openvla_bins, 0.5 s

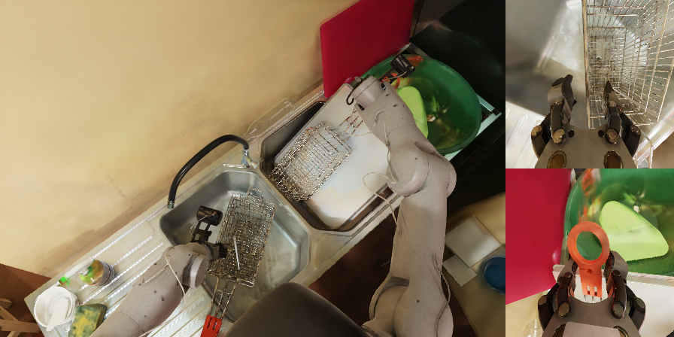R 433 -256 1247, 42 -26 87, 67 73 -10, 51. L -106 226 1135, 23 -3 97, 95 23 -22, 52. Camera 1305, 0 -40 -91

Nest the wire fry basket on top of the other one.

115 107 85 140 138 112 23 122 129 107 126 128 125 115
